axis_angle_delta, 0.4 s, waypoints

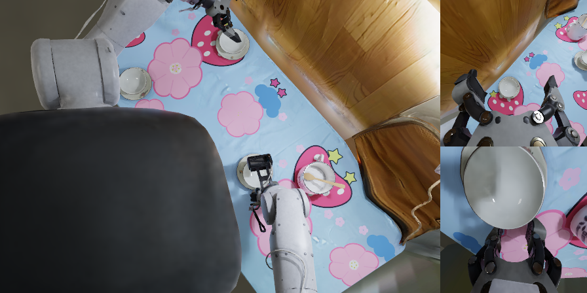R 326 -5 16, -4 19 -98, 100 -3 -4, 51. L 352 457 230, 75 -29 -60, -37 -93 -1, 121. Camera 187 -7 1034, 3 17 -99, 98 -20 0

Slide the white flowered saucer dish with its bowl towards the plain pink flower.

right position: -0.2 7.5 0.0; rotation: 0.85 0.42 0.31 0.5; gripper: 4.9
